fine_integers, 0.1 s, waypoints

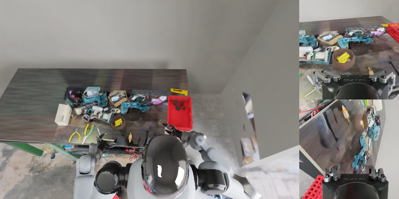R 379 -51 168, 55 65 -53, 37 37 85, 67. L 304 337 186, 79 -24 -57, -27 -96 2, 102. Camera -91 34 1313, 53 2 -85, 2 -100 -1
37869,-5083,16763,9097,23275,13187,6673,30401,33660,18596,26337,-3514,13784,10180

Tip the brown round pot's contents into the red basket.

38742,937,16763,4166,24147,12534,5512,30402,33659,18596,26337,-3514,13784,10180
